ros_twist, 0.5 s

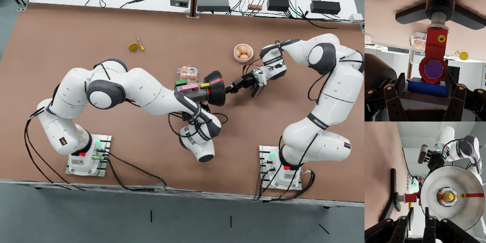R 346 -212 117, -54 83 9, 8 -6 100, 25. L 235 -29 153, 90 17 -39, -24 96 -12, 70. Camera -302 10 1276, 36 1 -93, 6 -100 1

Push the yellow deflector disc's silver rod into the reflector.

right_twist: {linear: {x: 0.000, y: 0.000, z: 0.000}, angular: {x: 0.00, y: 0.00, z: 0.00}}
right_gripper: {position: 0.025}
left_twist: {linear: {x: -0.027, y: -0.007, z: 0.014}, angular: {x: 0.01, y: 0.00, z: 0.00}}
left_gripper: {position: 0.070}
